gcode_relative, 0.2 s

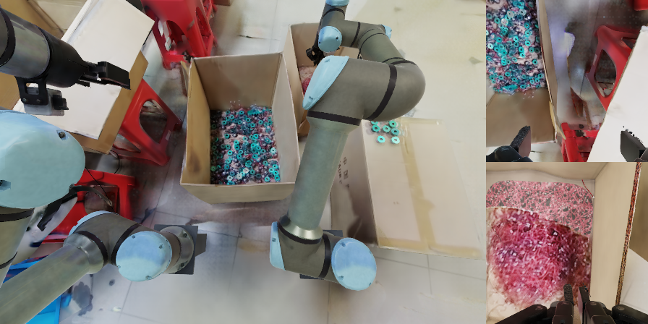R 859 -321 408, 12 -9 -99, -16 98 -11, 9. L 375 325 796, 45 2 -89, 2 100 3, 87. Camera 68 5 1151, 33 2 -94, 3 -100 -1

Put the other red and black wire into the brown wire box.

T1 G91 G1 X-16.0 Y33.1 Z40.7 A-0.9 B1.0 C7.4 S15.6
T2 G91 G1 X0.0 Y0.0 Z0.0 A0.0 B0.0 C0.0 S87.3
